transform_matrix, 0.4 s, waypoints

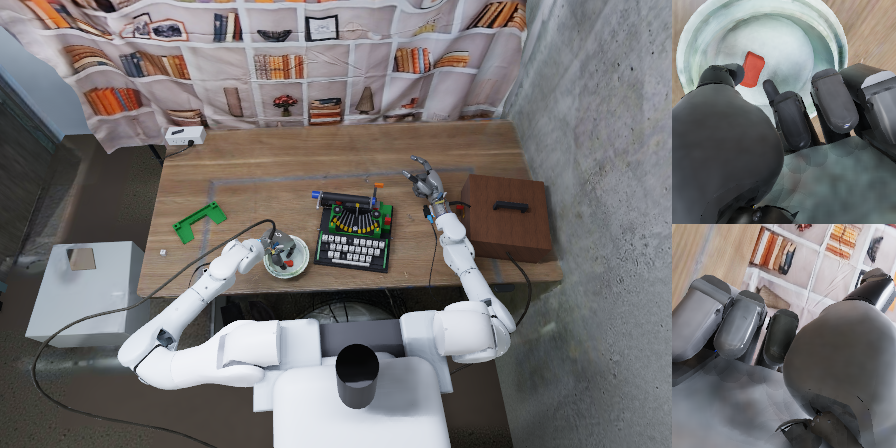R 652 -240 169, 48 87 8, -81 41 42, 95, tips -60 -111 232, -64 -227 231, -14 -138 140, 5 -143 133, 20 -150 124. L 385 199 46, -16 12 -98, 95 -24 -19, 24, tips -64 151 220, -63 183 219, -32 150 130, -9 154 129, 2 168 111. Camera -173 44 1332, 47 -2 -88, -6 -100 -1
right matrix: -0.328 -0.812 0.482 0.652 0.267 0.410 0.872 -0.240 -0.906 0.415 0.083 0.169; gripper: 0.095; thumb: -0.060 -0.111 0.232; index: -0.064 -0.227 0.231; middle: -0.014 -0.138 0.140; ring: 0.005 -0.143 0.133; little: 0.020 -0.150 0.124
left matrix: 0.253 0.954 -0.161 0.385 0.964 -0.235 0.121 0.199 0.077 -0.186 -0.980 0.046; gripper: 0.024; thumb: -0.064 0.151 0.220; index: -0.063 0.183 0.219; middle: -0.032 0.150 0.130; ring: -0.009 0.154 0.129; little: 0.002 0.168 0.111

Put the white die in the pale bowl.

left matrix: 0.250 0.960 -0.129 0.405 0.959 -0.228 0.168 0.155 0.132 -0.166 -0.977 0.105; gripper: 0.027
